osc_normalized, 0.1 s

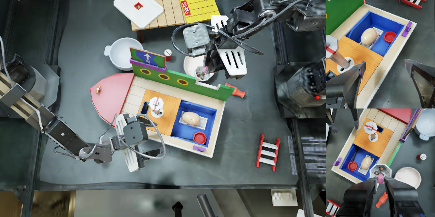R -26 -99 253, -8 31 -95, 98 20 -2, 10. L -178 31 114, 26 -81 -53, -95 -31 0, 62. Camera -313 20 825, 30 -1 -95, 0 -100 1

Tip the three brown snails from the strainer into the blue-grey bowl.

[0.053, 0.022, -0.004, 0.030, 0.002, -0.024, 1.00, 0.000, 0.000, 0.000, 0.000, 0.000, 0.000, -0.99]
